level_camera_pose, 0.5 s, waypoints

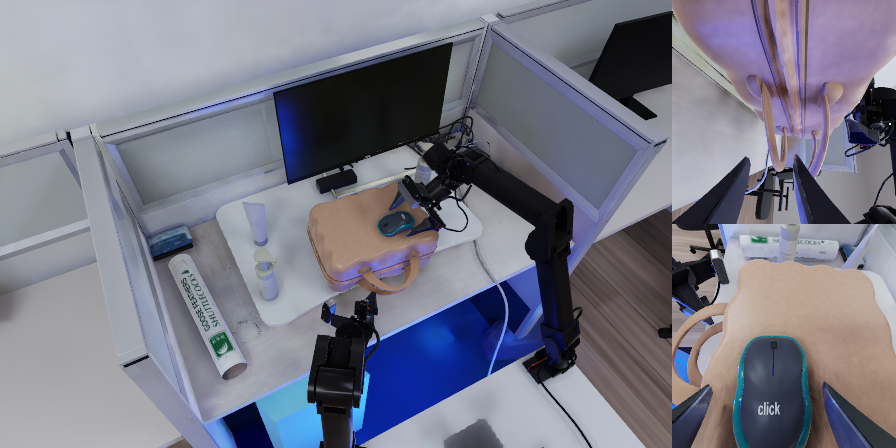R 168 922 767, -72 64 -28, -43 -8 90, 88. L 91 1034 595, 35 14 93, 5 -99 13, 36. Camera 1092, 0 77 63, 100 0 0
R542731442428564472457492590088 L523759399535514593505401513036

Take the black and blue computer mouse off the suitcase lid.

R541732442428564473458491590062
